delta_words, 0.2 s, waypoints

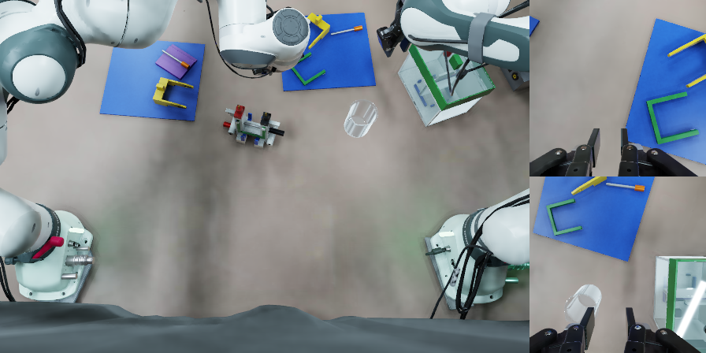R 311 883 579, 0 100 0, 94 0 35, 37. L 35 1033 615, -4 95 31, 93 -7 35, 25. Camera 1146, 1 96 29, 100 -1 0

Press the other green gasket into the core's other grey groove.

R right 0 open 1 L right 41 down 29 away 12 tipnear 2 ccw 7 open 1
